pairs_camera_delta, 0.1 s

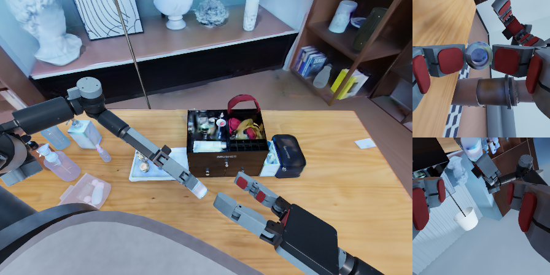R 63 134 520, -81 -47 36, -50 22 -83, 106. L -24 155 595, 80 59 -9, 7 -24 -97, 5. Base. Head 27 52. Camera 790, -1 -62 -79

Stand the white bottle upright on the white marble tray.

R: position x=+0 y=+0 z=+0 | L: position x=-24 y=+16 z=+44 rotation rx=+15.3 ry=+4.6 rz=+7.1 grip=-5 | head pan=-0.1 tilt=-0.1
